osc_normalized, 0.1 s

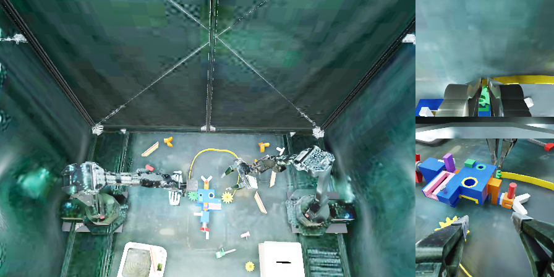R 125 -91 64, -35 87 -35, 93 38 1, 49. L 82 106 31, -1 -43 -90, 100 -4 1, 6. Camera -226 20 1231, 44 -2 -90, 1 -100 2

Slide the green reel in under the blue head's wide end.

[0.000, 0.000, 0.000, 0.000, 0.000, 0.000, -0.92, 0.000, 0.000, 0.000, 0.000, 0.000, 0.000, 0.72]
